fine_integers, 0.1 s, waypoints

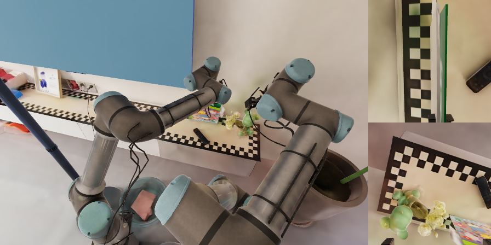R 374 -366 405, 47 1 -88, -1 100 0, 87. L 636 -158 235, 26 7 -96, -93 28 -23, 8. Camera -232 -19 951, 70 -2 -72, -3 -100 0
37371,-36616,40462,-188,26567,48,8695,63559,-15823,23479,-17355,23034,-1462,841

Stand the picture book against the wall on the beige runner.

37371,-36616,40463,-188,26567,48,8698,65920,-16462,24002,-17084,22508,-2441,3788
